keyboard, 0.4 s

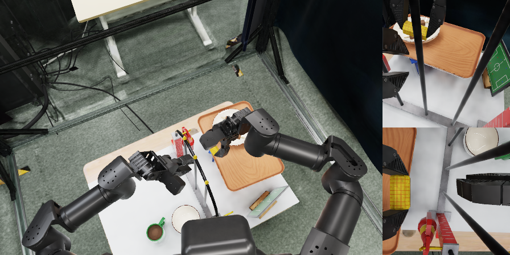R 63 1122 459, -25 97 0, -52 -14 84, 56. L -29 1113 385, 57 74 36, -51 66 -55, 29. Camera 1359, -2 90 44, 100 2 0

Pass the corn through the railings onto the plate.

R> d29 f17 w49 i7 q11 l2 x41 L> a21 f43 s27 k9 q13 l1 x1
